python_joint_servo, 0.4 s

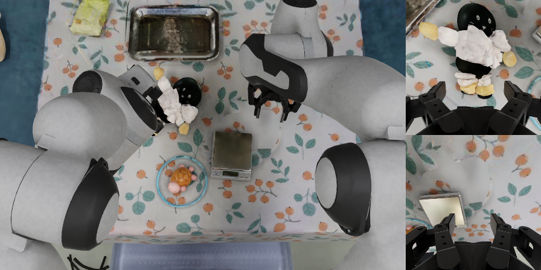R joints -17 21 26 -120 -3 117 -27, 478 -159 118, -37 5 -93, -12 -99 -1, 52. L joints -21 11 5 -145 -62 168 44, 480 150 82, 24 -24 -94, -71 -71 0, 85. Camera -1 -19 1278, 34 2 -94, 6 -100 0
right.servo_j([-0.301, 0.371, 0.454, -2.086, -0.053, 2.047, -0.468])
right.gripper.move(0.052)
left.servo_j([-0.371, 0.198, 0.093, -2.538, -1.089, 2.929, 0.774])
left.gripper.move(0.085)

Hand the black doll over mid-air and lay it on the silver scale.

right.servo_j([-0.301, 0.371, 0.452, -2.086, -0.053, 2.047, -0.469])
left.servo_j([-0.336, 0.357, 0.019, -2.427, -1.314, 2.970, 0.972])
